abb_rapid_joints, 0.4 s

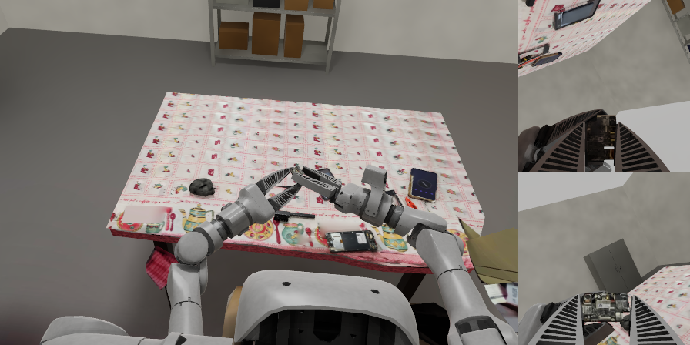R joints -27 -25 -15 -64 42 -16 61, 648 -33 250, 45 89 2, 81 -39 -44, 64. L joints 44 -15 -16 -76 -147 38 48, 643 -12 238, 72 -69 7, 58 65 49, 37. Camera -114 45 988, 71 4 -70, 9 -100 4
T_ROB_R: MoveAbsJ [-26.7,-24.8,-15.5,-63.6,42.3,-15.5,60.5], vmax, fine, tool0;
T_ROB_R: g_MoveTo 64.4;
T_ROB_L: MoveAbsJ [44.1,-15.0,-16.4,-76.0,-147.3,38.1,48.1], vmax, fine, tool0;
T_ROB_L: g_MoveTo 36.5;

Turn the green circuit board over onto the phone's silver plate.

T_ROB_R: MoveAbsJ [-26.7,-24.8,-15.5,-63.6,42.3,-15.5,60.6], vmax, fine, tool0;
T_ROB_R: g_MoveTo 51.1;
T_ROB_L: g_MoveTo 32.6;
